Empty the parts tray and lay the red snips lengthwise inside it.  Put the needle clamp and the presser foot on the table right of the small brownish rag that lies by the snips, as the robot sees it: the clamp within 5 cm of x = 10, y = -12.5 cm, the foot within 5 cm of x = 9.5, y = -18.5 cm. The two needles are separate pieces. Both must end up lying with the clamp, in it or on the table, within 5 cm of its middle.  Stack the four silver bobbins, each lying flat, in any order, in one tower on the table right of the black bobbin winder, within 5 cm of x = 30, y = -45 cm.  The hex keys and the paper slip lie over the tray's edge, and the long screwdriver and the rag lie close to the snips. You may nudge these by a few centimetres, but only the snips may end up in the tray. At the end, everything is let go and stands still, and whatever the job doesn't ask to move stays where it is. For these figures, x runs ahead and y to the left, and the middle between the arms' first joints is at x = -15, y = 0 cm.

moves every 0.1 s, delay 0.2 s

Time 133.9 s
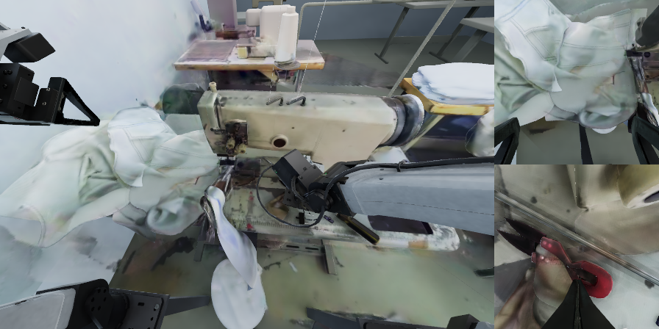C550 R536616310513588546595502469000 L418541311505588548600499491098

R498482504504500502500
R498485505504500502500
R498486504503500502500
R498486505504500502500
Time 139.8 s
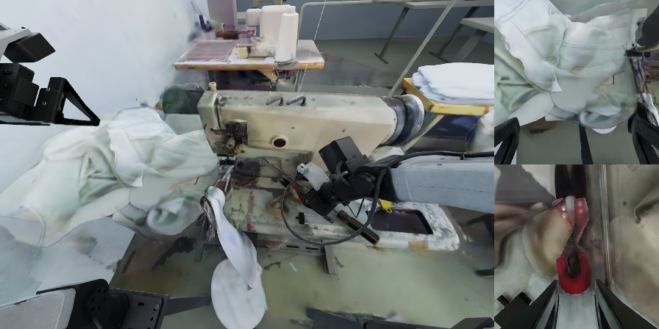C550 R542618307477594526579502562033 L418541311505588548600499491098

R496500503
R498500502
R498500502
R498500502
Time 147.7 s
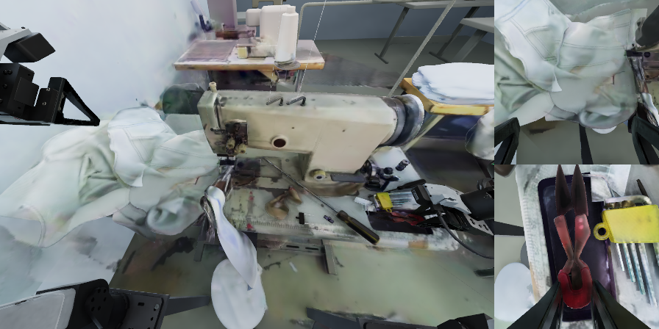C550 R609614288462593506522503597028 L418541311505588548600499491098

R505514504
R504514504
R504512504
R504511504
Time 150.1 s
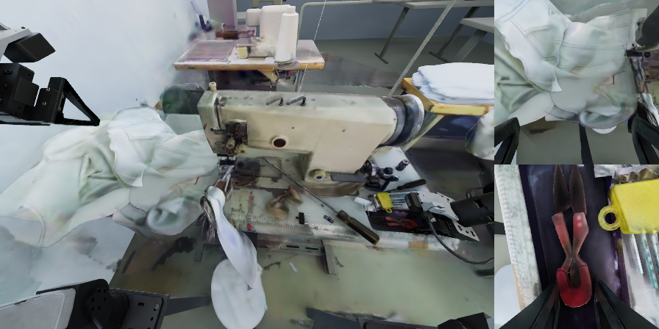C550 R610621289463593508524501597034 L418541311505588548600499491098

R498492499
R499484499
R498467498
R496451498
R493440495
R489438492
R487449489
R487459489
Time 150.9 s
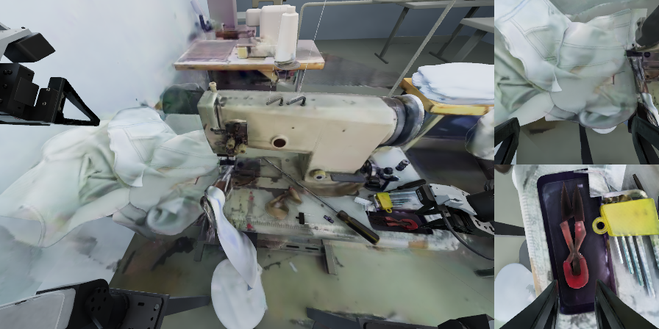C550 R610608288464593509524500597034 L418541311505588548600499491098

R491474493
R494483497
R497488500
R499489503
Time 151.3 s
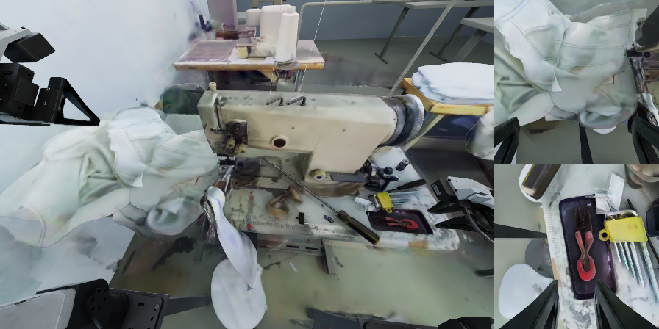C550 R607600285462592507524503597034 L418541311505588548600499491098

R500489504
R500489504
R501490504
R500493503
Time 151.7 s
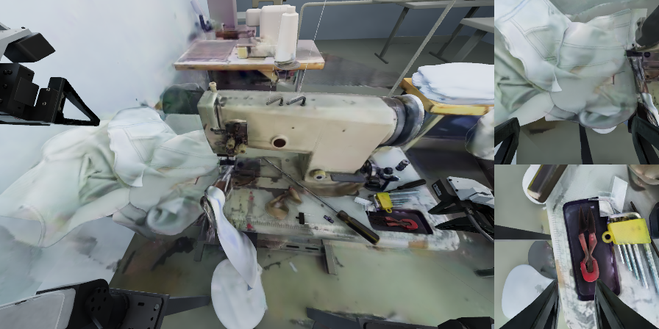C550 R607599285462592507524503597034 L418541311505588548600499491098

R500497501
hold
hold
hold
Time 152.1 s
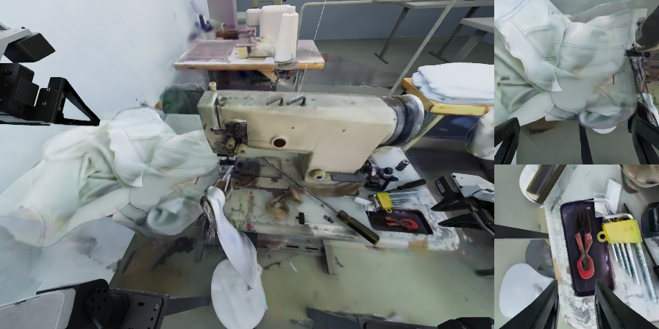C550 R607597285463593508524502597034 L418541311505588548600499491098

hold
hold
hold
hold
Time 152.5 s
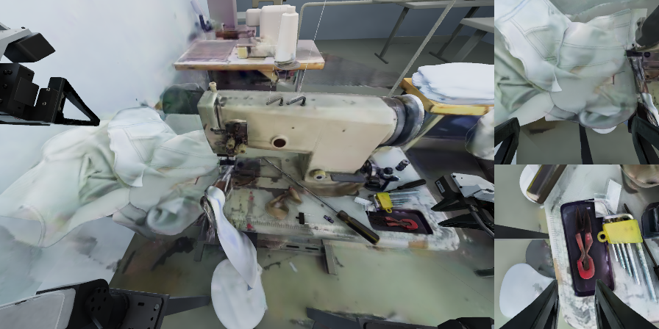C550 R607597285463593508524502597034 L418541311505588548600499491098

hold
hold
hold
hold
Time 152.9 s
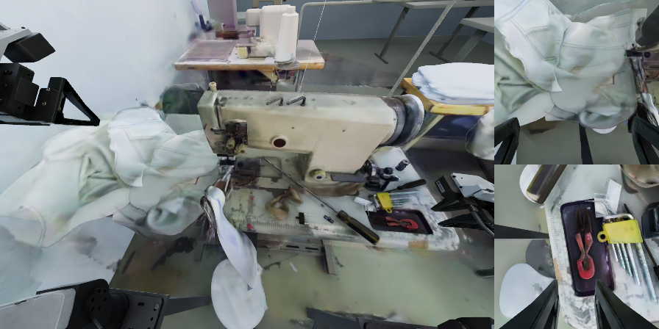C550 R607597285463593508524502597034 L418541311505588548600499491098

hold
hold
hold
hold
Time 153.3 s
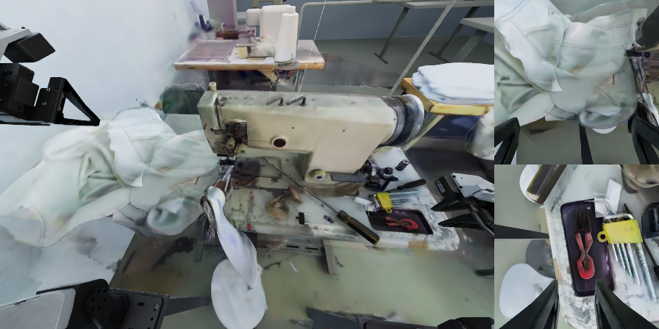C550 R607597285463593508524502597034 L418541311505588548600499491098

done
